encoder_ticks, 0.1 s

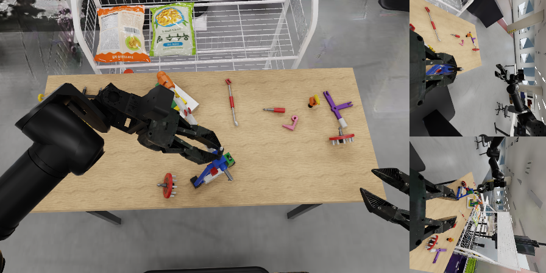R joints 64 -40 -43 -119 -47 -8 54, 303 -332 231, 64 73 -22, 75 -66 0, 46. L joints -36 40 -44 -111 23 31 -68, 382 -23 217, -19 -82 -54, -97 25 -3, 11. Camera 157 10 846, 38 -2 -92, -3 -100 0
2777,1588,1564,693,1515,1959,2668,46,1633,2508,1552,779,2313,2395,1278,11

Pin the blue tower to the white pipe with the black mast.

2777,1588,1564,693,1515,1959,2668,46,1635,2507,1550,784,2309,2390,1280,0
